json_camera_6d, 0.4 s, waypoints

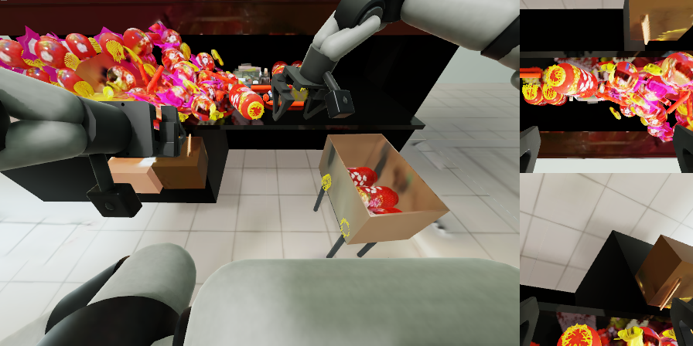R 76 -137 411, -29 57 77, -87 18 -46, 89. L -177 -64 298, 3 -14 99, -100 -1 2, 89. Base. Camera 360, -1 -71 -71
{"right": {"position": [0.076, -0.137, 0.411], "rotation": [0.400, 0.799, -0.449, -0.870, 0.177, -0.460], "gripper": 0.089}, "left": {"position": [-0.177, -0.064, 0.298], "rotation": [-0.004, 0.991, 0.136, -1.000, -0.007, 0.025], "gripper": 0.089}, "base": [0.000, 0.000, 0.000]}

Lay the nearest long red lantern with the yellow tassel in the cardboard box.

{"right": {"position": [0.076, -0.136, 0.411], "rotation": [0.401, 0.799, -0.449, -0.869, 0.178, -0.461], "gripper": 0.089}, "left": {"position": [-0.177, -0.064, 0.298], "rotation": [-0.004, 0.991, 0.136, -1.000, -0.007, 0.025], "gripper": 0.089}, "base": [0.019, 0.006, 0.000]}
